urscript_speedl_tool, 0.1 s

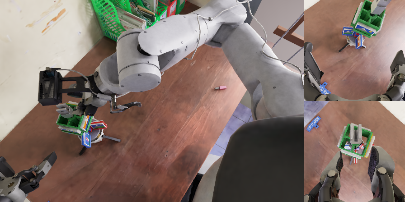R -199 497 184, -71 70 -10, -15 -1 99, 43. L -290 503 47, 2 60 80, 96 -23 14, 113. Camera 903, 0 93 36, 100 0 0

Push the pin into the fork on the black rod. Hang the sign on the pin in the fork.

speedl(in_tool([0.000, 0.000, 0.000, 0.00, 0.00, 0.00]), a=5) # right
rq_move(162) # right
speedl(in_tool([-0.359, -0.256, 0.236, 0.53, -1.01, -0.97]), a=5) # left
rq_move(15) # left
